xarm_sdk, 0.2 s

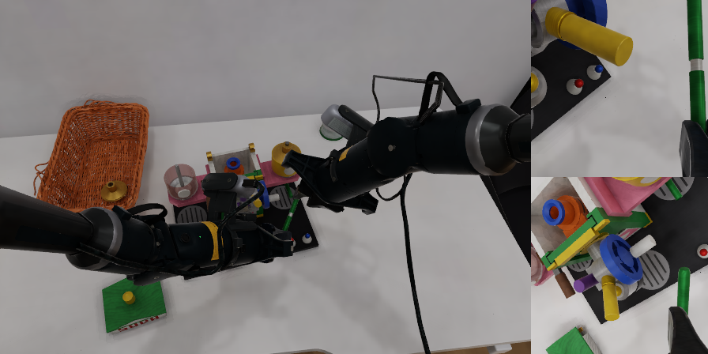R 327 -104 216, 36 33 -87, -35 -82 -46, 17. L 285 -59 166, 33 -71 -62, -49 -69 53, 8. Camera 8 -5 695, 60 -7 -80, -11 -99 0
right.set_servo_cartesian([327.5, -104.1, 216.3, -152.4, -10.3, -28.3])
right.set_gripper_position(143)
left.set_servo_cartesian([284.7, -58.7, 166.3, 139.6, -35.1, -8.9])
left.set_gripper_position(66)

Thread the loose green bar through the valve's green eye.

right.set_servo_cartesian([326.4, -106.2, 216.0, -152.9, -10.2, -28.2])
right.set_gripper_position(134)
left.set_gripper_position(0)
